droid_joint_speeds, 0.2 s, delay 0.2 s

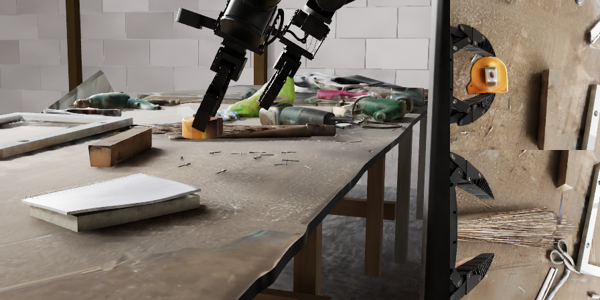R joints 38 -36 -9 -108 -28 36 7, 258 -401 74, 50 9 -86, 18 -98 0, 105. L joints -18 26 -71 -99 84 9 74, 302 36 84, 41 6 -91, 12 -99 -1, 75. Camera -23 1308 243, 21 -96 -16, -98 -21 0

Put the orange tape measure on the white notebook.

[0.00, 0.00, 0.00, 0.00, 0.00, 0.00, 0.00, 0.00, -0.02, 0.43, 0.06, -0.21, 0.11, 0.13, -0.23, 0.53]
